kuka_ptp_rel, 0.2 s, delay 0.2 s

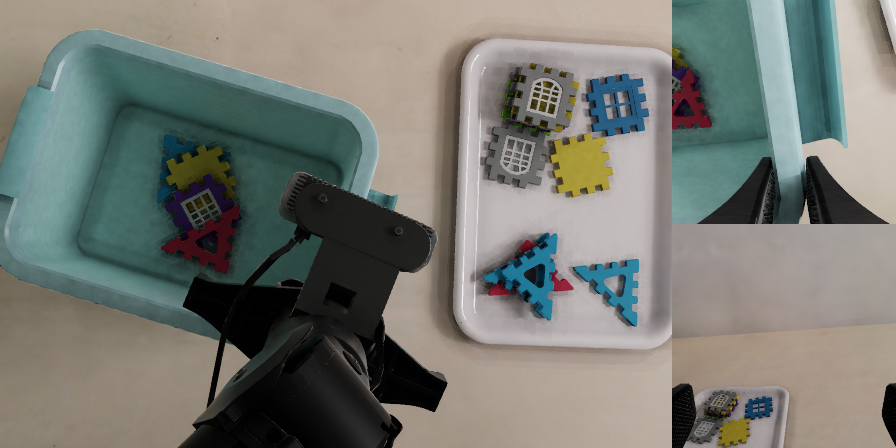R joints -3 -1 0 5 12 2, 188 -281 225, 99 11 -12, 9 -99 -12, 100. L joints -49 93 -63 4 56 -27, 231 74 133, 14 -7 -99, -36 -93 1, 16. Camera 264 103 729, 5 -6 -100, 3 -100 7

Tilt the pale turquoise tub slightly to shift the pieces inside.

L: PTP_REL {A1 -1.24, A2 1.21, A3 -0.13, A4 1.61, A5 -0.11, A6 -2.24}
L: GRIP(0.0)
